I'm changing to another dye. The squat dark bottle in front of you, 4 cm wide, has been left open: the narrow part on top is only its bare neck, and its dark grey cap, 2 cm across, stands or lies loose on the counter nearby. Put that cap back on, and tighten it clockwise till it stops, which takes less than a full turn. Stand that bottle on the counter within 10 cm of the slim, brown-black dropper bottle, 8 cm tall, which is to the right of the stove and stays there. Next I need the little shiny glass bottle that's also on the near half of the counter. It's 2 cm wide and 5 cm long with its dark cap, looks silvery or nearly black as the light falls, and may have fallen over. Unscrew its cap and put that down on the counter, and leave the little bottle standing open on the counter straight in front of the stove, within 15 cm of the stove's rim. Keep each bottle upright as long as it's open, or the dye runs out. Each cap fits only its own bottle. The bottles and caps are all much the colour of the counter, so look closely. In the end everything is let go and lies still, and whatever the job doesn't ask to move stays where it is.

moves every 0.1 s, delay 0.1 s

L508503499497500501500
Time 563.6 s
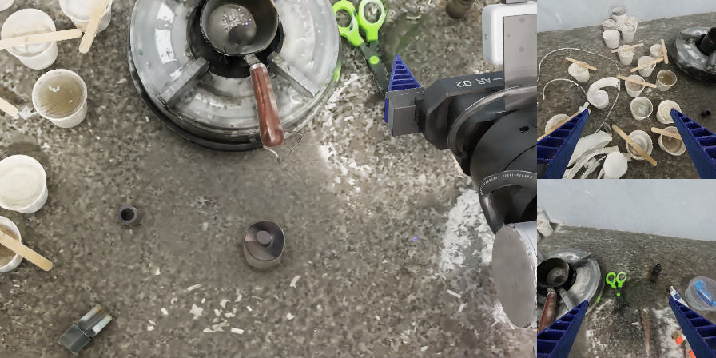C575 R552672327487557581599499516104e564668222 L421672299522556580597497475104e402647183

L516506498494501502500
L536510496489503505485
L548516494484504507485
L559516494482506507480
L559517494481505508487
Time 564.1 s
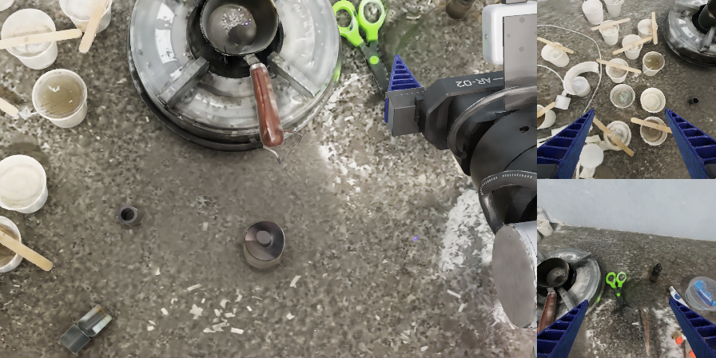C575 R552672327487557581599499516104e564668222 L435679297518574565597498474087e400651200

L561517495482505508482
L559519495482505508488
L553523495482505507486e527489573
L546526497483503507491e520478563
L533530499486502507490
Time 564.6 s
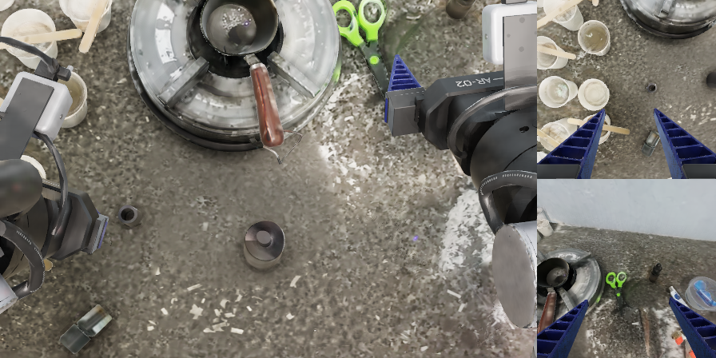C575 R552672327487557581599499516104e564668222 L464691294512593534595499469060e410653241

L529531500488501506494
L520523499491500504495e520493522
L513514500494500503500e508487519
L504507502498500502500
L502502501
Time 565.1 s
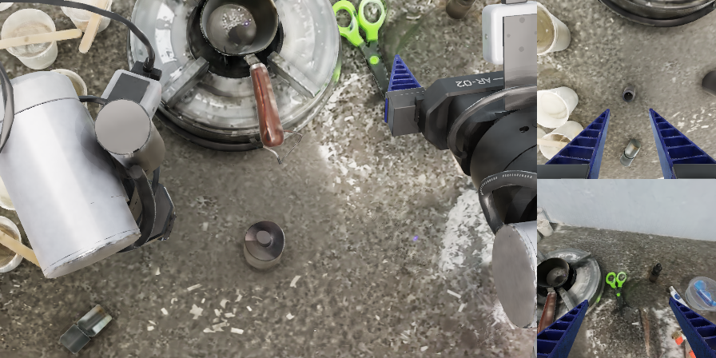C575 R552672327487557581599499516104e564668222 L476702294505598517595500468051e419649255

hold
hold
L501504501
L501508501
Re520497499 L501516500e494493504
Re526495499 L501522501e493492504
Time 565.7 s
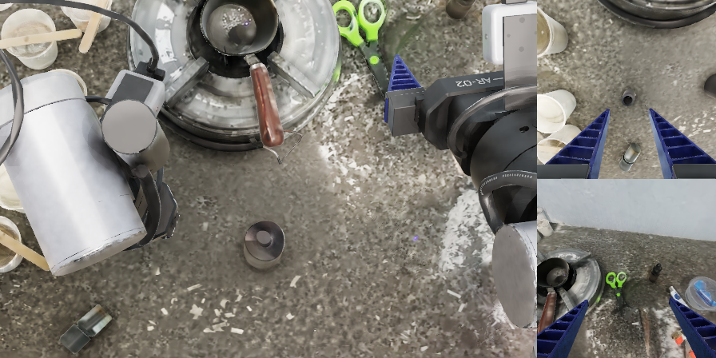C575 R552672327487557581599500516104e565668222 L476705295506598517595500468051e419649255

L498521503500501501489
L500519502499500500489
Re524494499 L500515501499500500491
Re529492499 L500510500e498495504
L501504499500500500462e497493505
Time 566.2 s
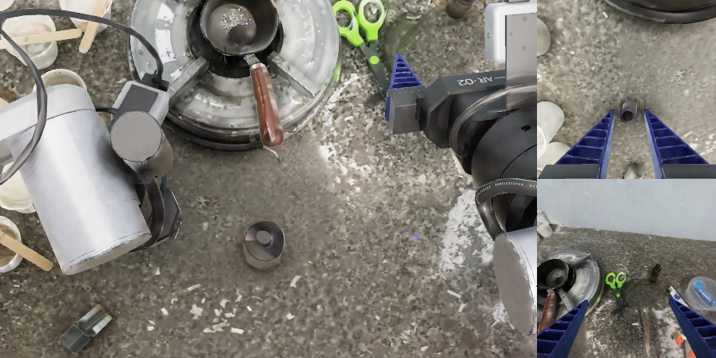C575 R552672327487557581599499516104e572667222 L476714296506599516595500468038e418648256

L499500501500500501464
L500500500500500500479
L500500500500500500480
L500500500500500500480
hold
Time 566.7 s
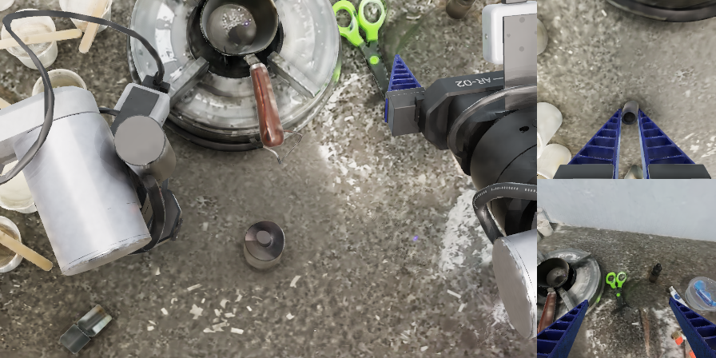C575 R552672327487557581599499516104e575666222 L476714296505599516595500468022e417646257

hold
hold
R498500498500498501500 L500493500
R496499495501497502500 L500485500
R489497485503490506489 L503472500499499495490
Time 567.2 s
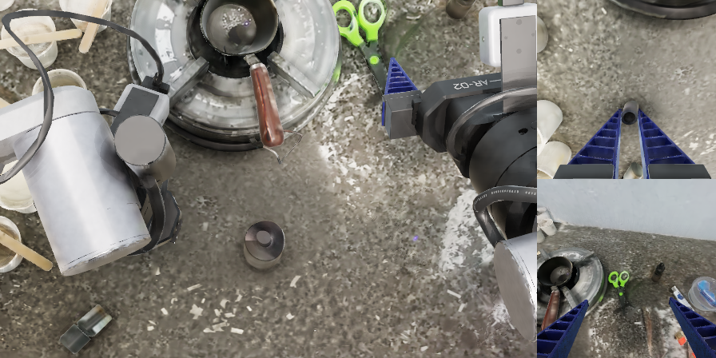C575 R550673326485557581598501518104e577665220 L476713295505599516595500468022e416645257

R480496475504483510489e524491463 L506464499497497490490
R477495465505479513480e530485452 L509467497494493481490e473487495
R471494458506474515485 L512474493491491474490e467493483
R472496456506473516478 L511478493490489472490
R473497457506474517485 L514479491489488470490
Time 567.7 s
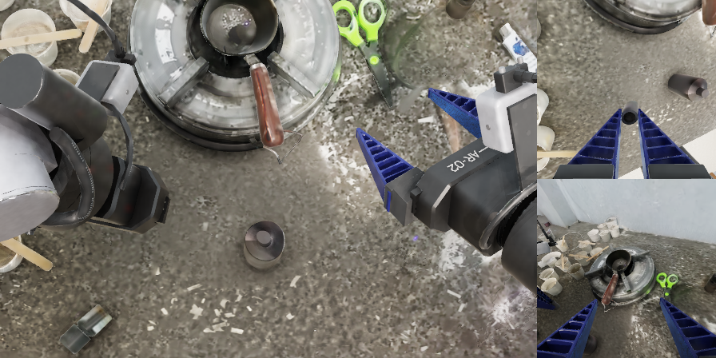C575 R535669309440541569580519557077e588660203 L482698293535593508592467479021e406642252

R471500460504474517480 L513481491489488470490
R470502463503474516487 L512481492489488470490
R466508472502473514488 L511481493488488470490
R464513480500474513494 L512481493488488469490
R464515487498475512495e479519547 L512482492488488469490
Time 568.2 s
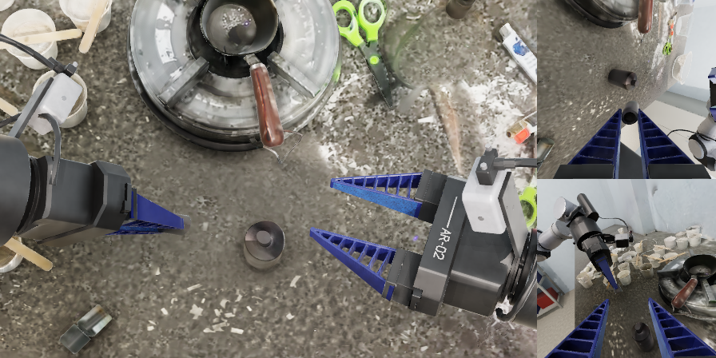C575 R518669288406514530533532589050e590658203 L490686288580560505559420505021e400650233

R465516490497476511500e467520550 L511482492487488470490
R475511496498484508500 L510483493488489472490
R484508498499490505500 L510484494489489473490
R494503500500496503500e467510514 L507489496492492481490
R499496504 L504494498495495488490
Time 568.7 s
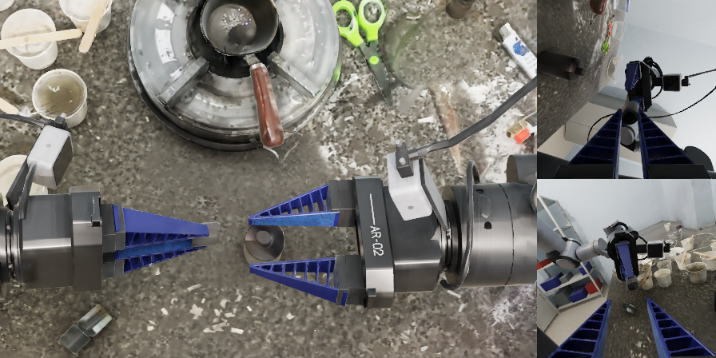C575 R505676283400501498499538593047e574666221 L497676284598513515508404528021e409661215

R502500502 L501496500498498494490
hold
hold
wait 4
R497499500
R494499500
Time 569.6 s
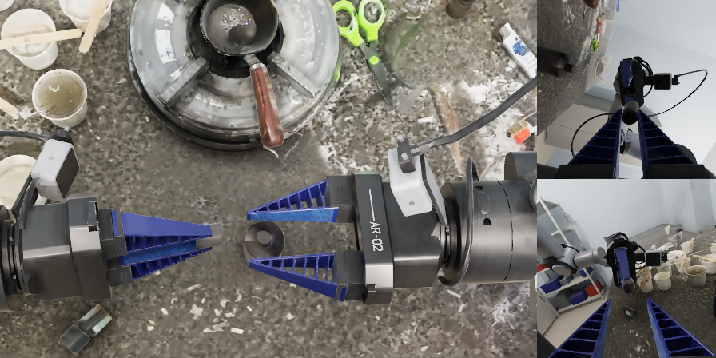C575 R505675283400500499499538593047e571667221 L498675283598505518500405531021e412662212

R488499500500500500495e508498499
R484499500500499500495e511497498
R484500497500499499492
R484499498500499499494
R488500499500499500494
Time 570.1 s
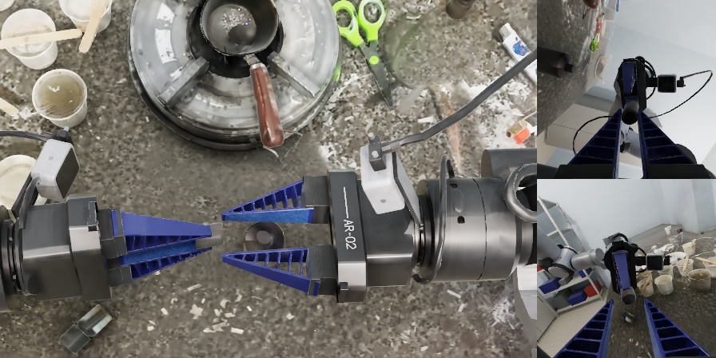C575 R499675284400500499499537593039e573667221 L498675283598505518500405531021e412662212

R493499500
R497500500500500500464e507498499
R498500499500500500465e508498499
R499501499500500500480
R499501499500500500481
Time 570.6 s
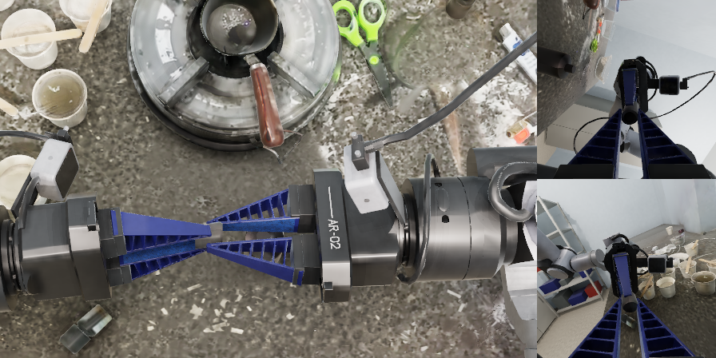C575 R496674283400500499499537593021e573666221 L498675283598505518500405531021e412662212

R499501499499500500481
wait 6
L500500500500500500520
L500500500500500500520
L500500500500500500515
hold
hold
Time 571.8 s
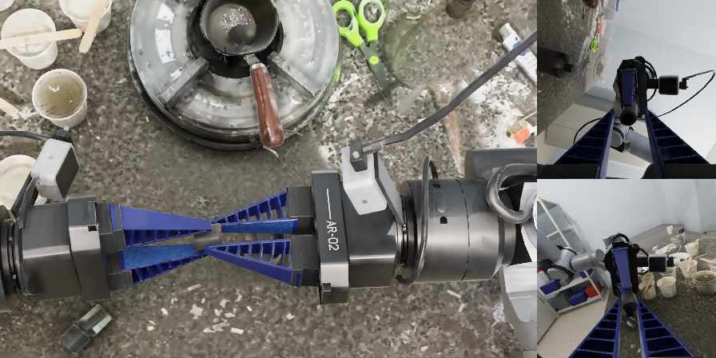C575 R496675283400500499499538593021e573666221 L498675283598505518500405531040e412662211

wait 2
L495501499
L491500498
R506500500 L485502498504499502500
R511500500 L482504498508500504500
R517501501500501492490 L488508498516501509505
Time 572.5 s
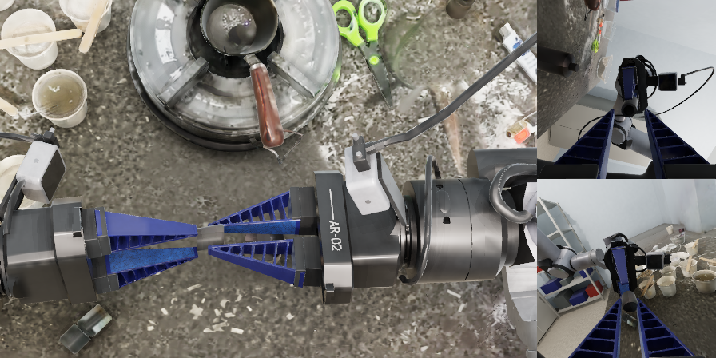C575 R497675283400500498498538592021e575666221 L494675282598506518501404527040e411662210

R519502501499502485490 L496512499524502512505
R516500502499504476490 L502513499528503513507
R512501502498504468490 L504515500530503515505
R508499500499503465490 L506515499531503515506
R507498501500503464490 L506514498531503514500
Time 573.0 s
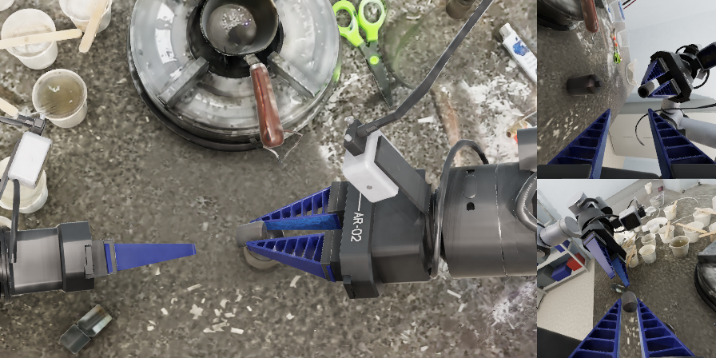C575 R506677285409541504522538590021e585661225 L493683282595523520527406480049e409661208

R506500500499502464490 L506514498531503514506
R506502501498501464490 L507514498531503515505
R504508503497500464490e490463575 L508515497530502514507
R502514505496500464490e476459573 L508516496530500513505
R504519506495501464490 L509521495530495511507
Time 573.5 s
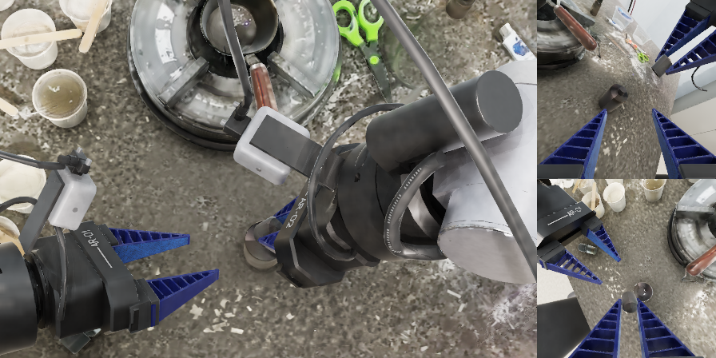C575 R510681286455589506547518586021e585647254 L496691282587536533549445433059e411661200

R502520505494501466490 L510525494530492508505
R502515505495501475490 L509529491527490506506
R503510505497500483490e475471524 L508532491525488506500
R501505502499500492490 L506527490517492505500
L501521492518494505500e459489562
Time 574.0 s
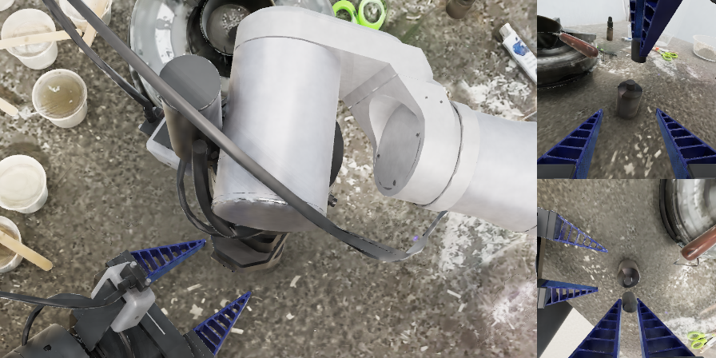C575 R511688288499600500553500585021e568630275 L502702281575526560565487425068e413658189

Re502490504 L493519491513496505500e480493535
Re502490504 L495510492506500502500e493497514
R502499501 L499502498
hold
hold
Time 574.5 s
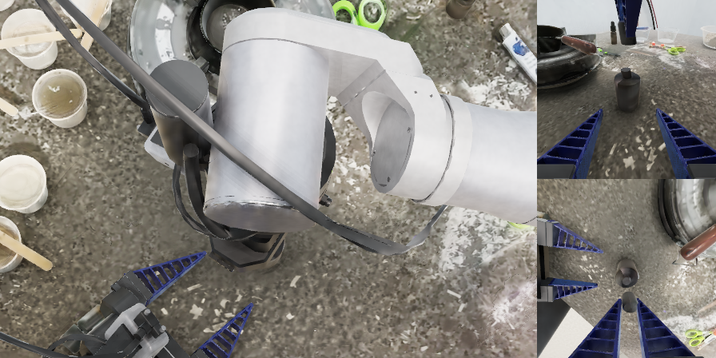C575 R511689288500600501553499585021e568627276 L502707279572521566568500427068e403656203

hold
hold
hold
hold
hold
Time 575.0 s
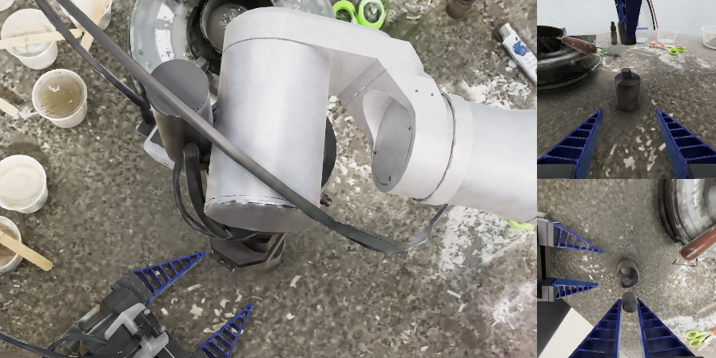C575 R511688288500600500553500585021e568626276 L502707279572520567568500427068e403656203

L502502503
L504504505
Re502485505 L510507509e514510498
Re503481507 L514510511e518512499
R502500502 L513510513
L514508514
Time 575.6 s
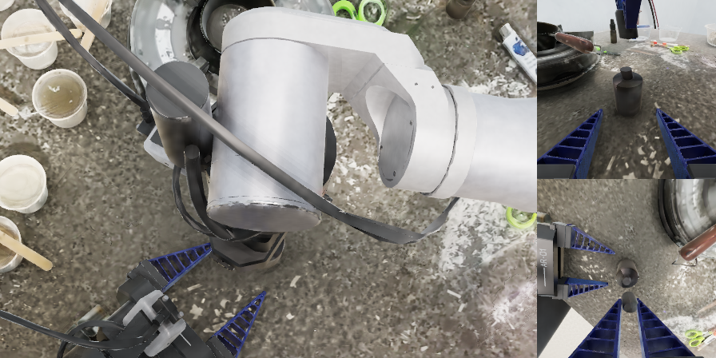C575 R511688288500600501553499585021e569622278 L506710283572520567568500427068e408660203

Re502481506 L514505513500500500492
Re502475507 L512503511500500500492
R502500502 L508502508500500500494
L506501506e509504498
R500503499 L503501503499500500460e507503495
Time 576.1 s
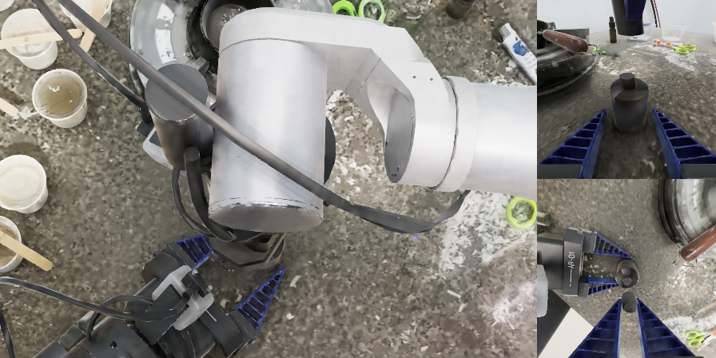C575 R511688288500600501553499585021e570618279 L511712289572520567568500427060e414663207

R500505500e500482504 L500501500499499500460
R499507501e500482504 L500500499500500500460
R501507502 L501500499500500500462
R501508500 L501499500500500500462
R499508500 L501498500500500500462
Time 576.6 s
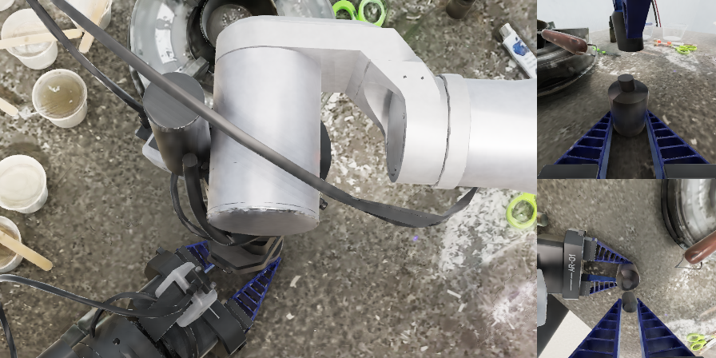C575 R510691288500600501553499585021e569615280 L512712289571521567568500427040e416664205

R499506500 L501498499
R500504500 L501497500
Re499490502 L501498500
Re499490503
R501499502
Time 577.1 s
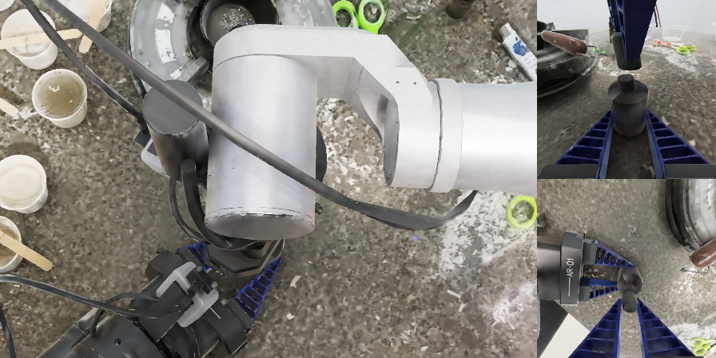C575 R510694288500600500553500585021e569615280 L512712289571521567568500427040e416664205

hold
hold
hold
hold
hold
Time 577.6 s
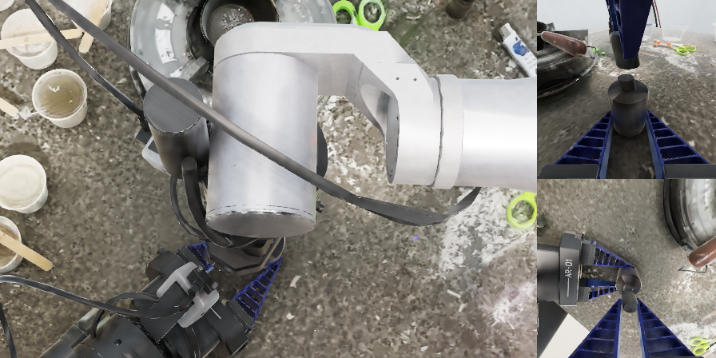C575 R510693288500600501553500585021e569614280 L512712289571521567568500427040e416664205

hold
hold
R500502500
R500504500
R499505500
R499506499
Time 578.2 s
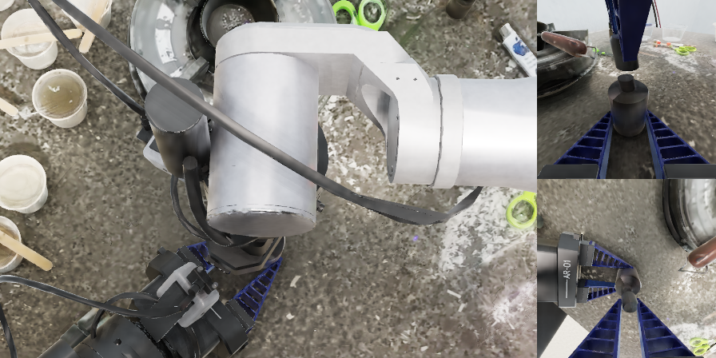C575 R510694288500600501553500585021e569614280 L512712289571521567568500427040e416664204

R499505499
R499505499
R499505500
R500504499
R499503499
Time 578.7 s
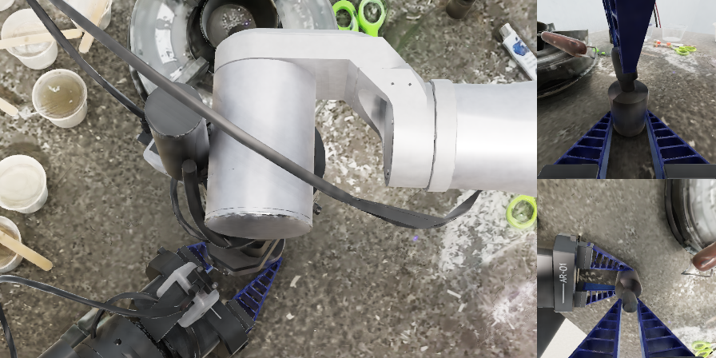C575 R510696288500600501554500584021e569615280 L512712289571521567568500427040e416664204

R499503500
R500503500
hold
hold
hold
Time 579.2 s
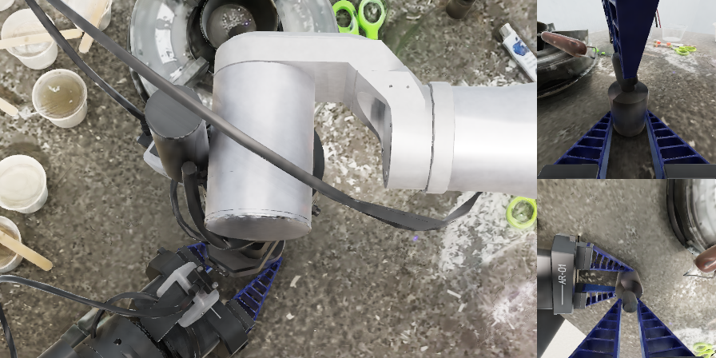C575 R510697288500600500553500585021e569616280 L512712289571521567568500427040e416664204

hold
R500500500500513500490
R500502500500526500490
R500503501500530500490
R500503501500530500490
R500503500500530500490
R500503500500530500490
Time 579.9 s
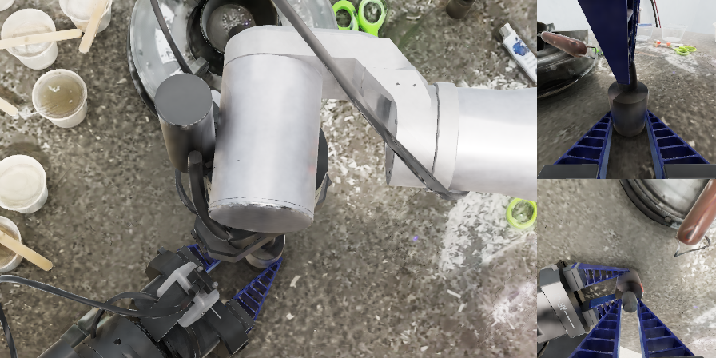C575 R510699289500600501587499550021e570618279 L512712289571521567568500427040e416664204

R501502500499530500490
R501502501500530501490
R501502501500531500490
R501502500500530500490 L500498501
R502502500500530500490 L501497501
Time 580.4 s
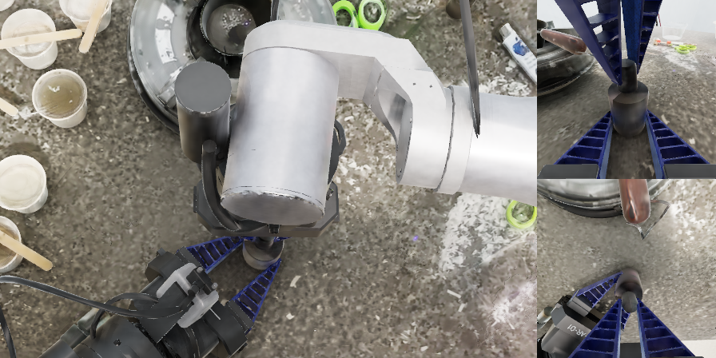C575 R510700289501600500600499495021e572621278 L512712289571521567568500427040e416664204

R502502500500530500490 L501497501
R502502500500530500490e507511494 L501498501
R502501500500530500490e507511493 L501498500
R502500500500531500490 L501498500
R502500500500531500490 L501498500
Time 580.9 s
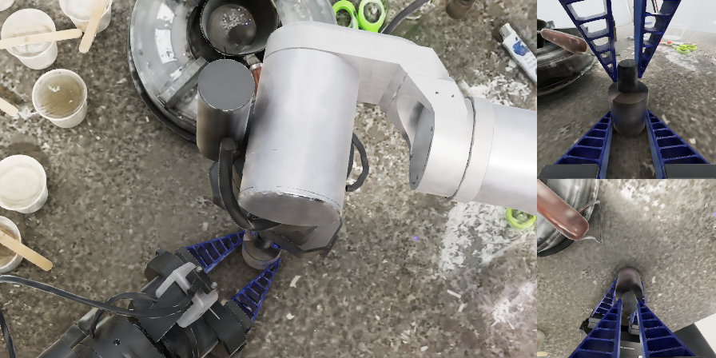C575 R511700289501600500581499441021e574624276 L512712289571521567568500427040e416664204

R502499500501530500490 L501498500
R500500500500500500490
R500500500500500500490
R500500500500510500490
R500499499500503500490
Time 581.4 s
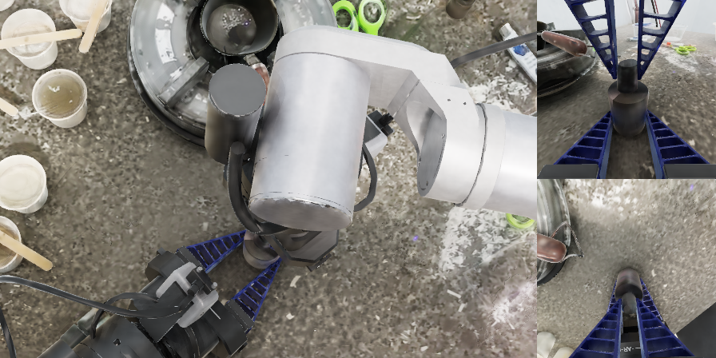C575 R511700289501600500562499421020e576626275 L512712289571521567568500427040e416664204

R501498499
R501497499
hold
L499502500
L499502500
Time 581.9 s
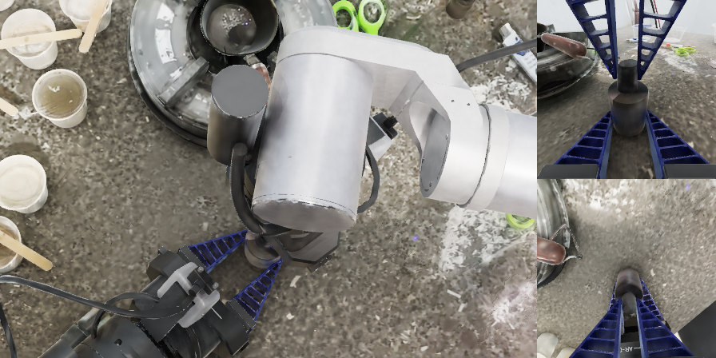C575 R512699289501600500561499420020e576626274 L512711289572520567568500427040e416664204

L499502500
R499500499500509500490 L499502500
R499500499500517500490 L499502500
R500500500500500500490 L499502500
R500500500500500500490 L499502500
R500500500500506500490 L498502500
L499502500
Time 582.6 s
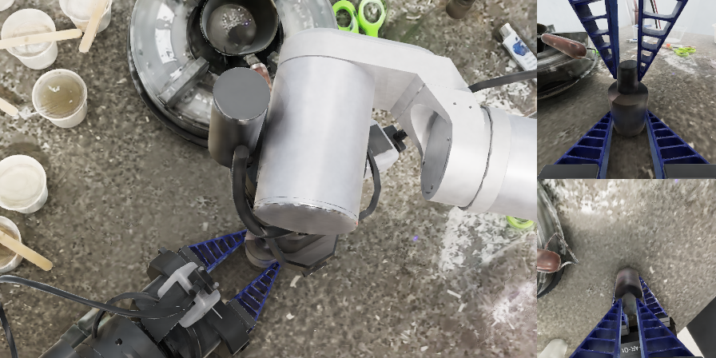C575 R512699288502600500550499414020e577626274 L512711289571520567568500427040e416664204

hold
hold
L499501500499500500526
L499501500499500500526
L499501500500500500521
hold
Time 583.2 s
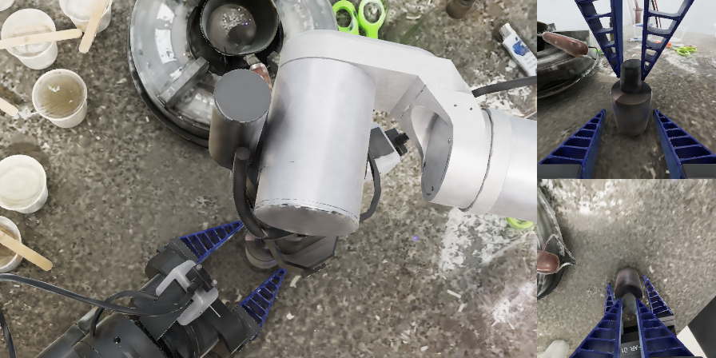C575 R512699288502600500549499413020e577626274 L512712289571521567568500427062e416664204

hold
hold
hold
R503498503
R506496506
R515492513
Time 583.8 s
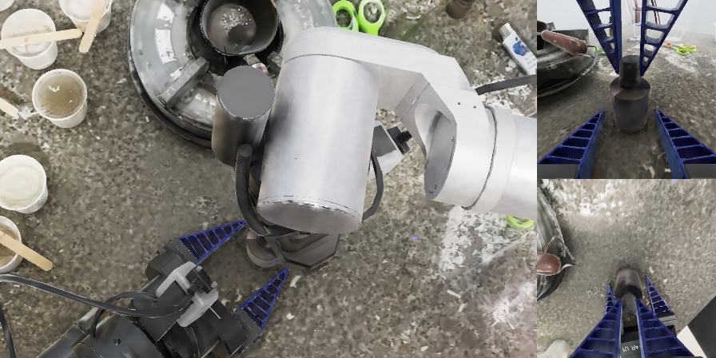C575 R513698289501600500549499413020e578626274 L512712289571521567568500427064e416664205

R522489518
R532489525501506500490
R539491528500510500490e524483493
R546495532500514501490e525485490 L496499498497501503500
R549497536501516501490 L491498497494502507500
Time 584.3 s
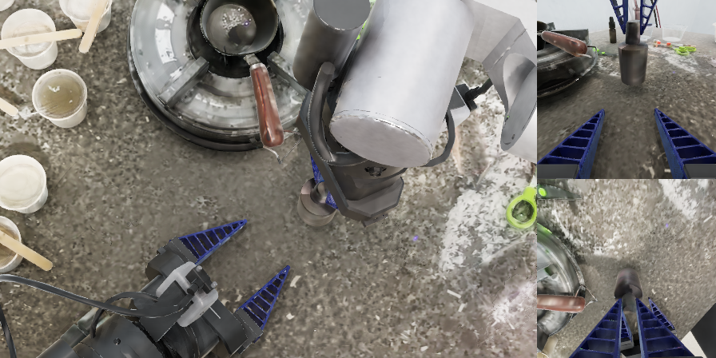C575 R528694301501600499541499409020e586620272 L512712288572522566568500426064e417664203

R548499539500516500490 L479494494488502514500
R545501542500516500490 L468493492483503521500
R543501545500516500490 L455491491479503528494
R544501545500516500490 L448490489477504533494
R542501545501516501490 L445488488476505537493e492510557
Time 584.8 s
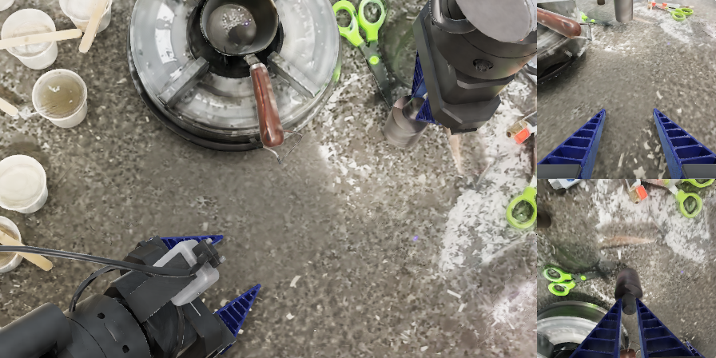C575 R551694322501600499514499401020e590616271 L503710283566556550561499421060e428665193

R542502545501516500490 L443485489477506539500e488509586
R534506536500513500490 L446484491480500537495e495504587
R527509528500510500490 L452485492482495533500e503498581
R516512515500506500490 L470488495487483521500e487486571
R507513506500504499490 L487494499494473510500
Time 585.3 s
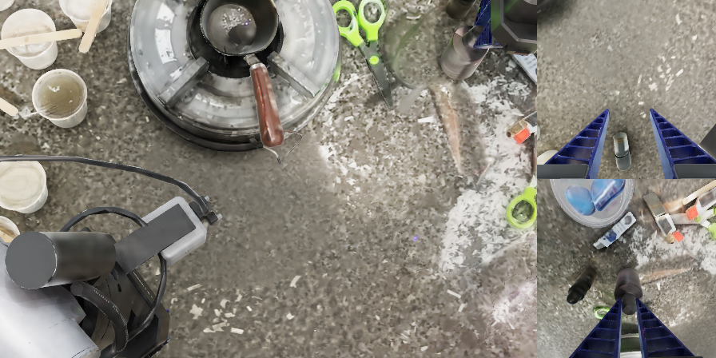C575 R567697341500600500493500400020e577615278 L482706276527594521565498424052e425666223

R503510501 L490500496495469507500
R501505500 L492500498496466505500e484469551
R501502500500499500524 L491500498496464504500e491470545
R501502500500499500524 L492500498495464503500e497473538
R500501501500500500518 L493500498495464502500
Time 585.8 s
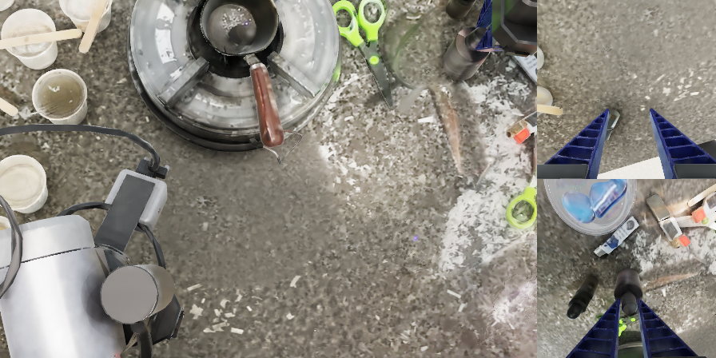C575 R568700342500600500491500400032e572616279 L478705274506598519597499475052e415653246

L493500499495466502500
L494500497495466501500e501486516
L493500499496465500500e498488511
L494500498495466499500
L494500497495466498500
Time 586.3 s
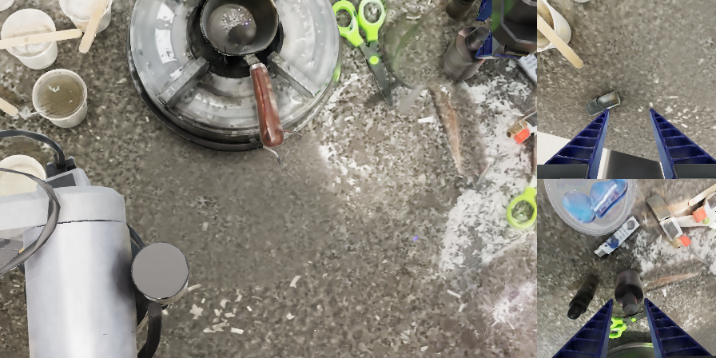C575 R568700342500600500491500400042e571615279 L475705272495599510591500541052e415646255

L494500496495465497495
L493501496496465497495e489500493
L493501496496464496500e487500491
L495500496497465495500
L495500496498465495500
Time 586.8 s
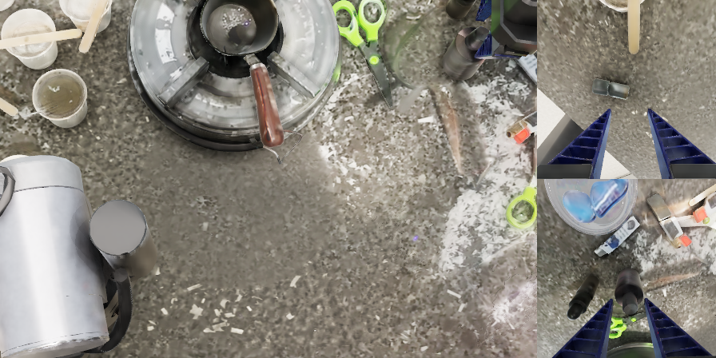C575 R568700342500600500491500400042e571615279 L472705271499600501546500589048e411647251

L495500496498465495500
L495500496498465495500e482498485
L495500496499465494500e480494485
L494500496501466495500
L494501495501465495500
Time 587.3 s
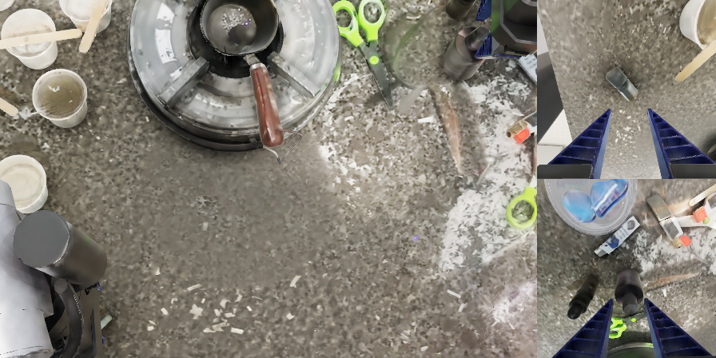C575 R568700342500600500491500400042e571615279 L470704269508600502480500598048e404649242

L495500495501467495500
L496500495501469495500e489499482
L498500496501478497500e488493493
L497501497501487499500
L499500498501494499500
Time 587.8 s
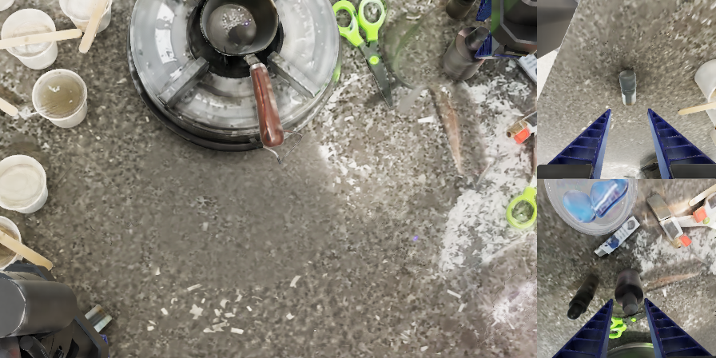C575 R568700342500600500491500400042e571615279 L467704268512599511433500574048e400650232

L500501497
L500500500
hold
hold
R500491500 L500504500
R500483500 L500508500
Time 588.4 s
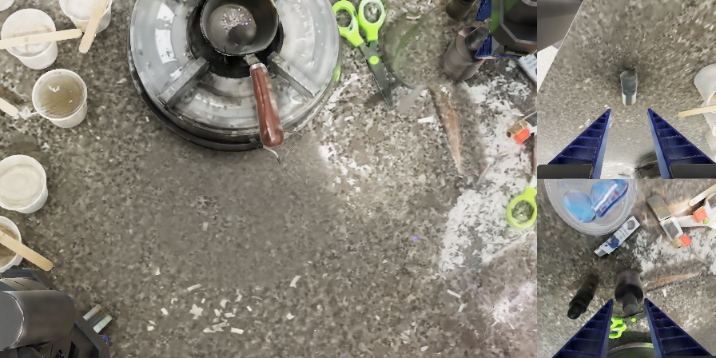C575 R568700342500600500491500400042e572615279 L467704268512599512431500572048e399650231

R501477500 L501515500499499500495
R499475500 L502520501499499500495e498498502
R499483501 L502521500499499500493e498497503
R499492501 L500519502500500501495
R500497500 L501513501
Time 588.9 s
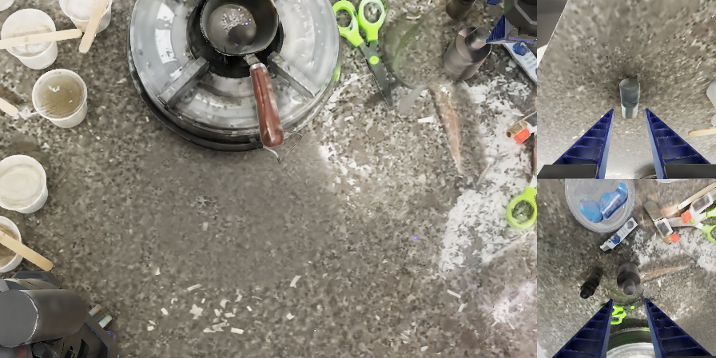C575 R568691342500600500492500400042e576612279 L468712269512599512430500571040e399650230

L501509499
L500505499500500500462
L500502499500500500462
L500501499500500500478
L500501499500500500480
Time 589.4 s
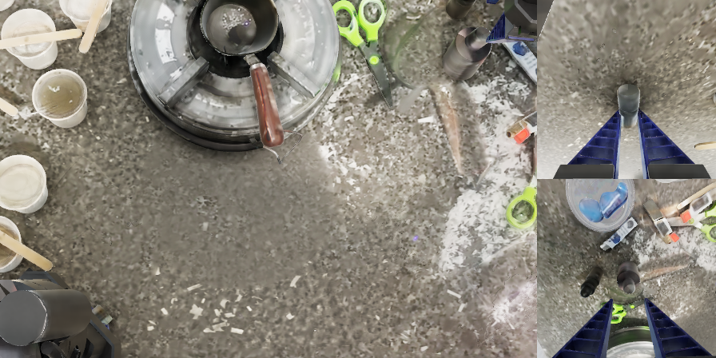C575 R568690342500600500492500400042e576611279 L468715269512599512430500571021e400651230

L500501499500500500480
L500501499499500500480
hold
hold
L500495499
